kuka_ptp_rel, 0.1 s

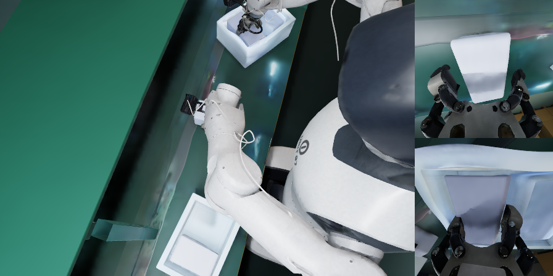R joints -10 -6 -7 -85 16 32 48, 363 -560 87, 16 -11 -98, -56 -83 0, 83. L joints -2 -113 38 -55 -82 44 -10, 384 -171 57, 19 -16 -97, -4 -99 15, 119. Camera 285 204 1091, 8 -26 -96, -95 -30 0

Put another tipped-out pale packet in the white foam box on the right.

R: PTP_REL {A1 -0.25, A2 -0.31, A3 -0.13, A4 0.47, A5 0.23, A6 -0.26, A7 -0.33}
R: GRIP(71.8)
L: PTP_REL {A1 0.23, A2 -0.08, A3 0.03, A4 0.21, A5 0.18, A6 0.00, A7 -0.04}
L: GRIP(120.1)
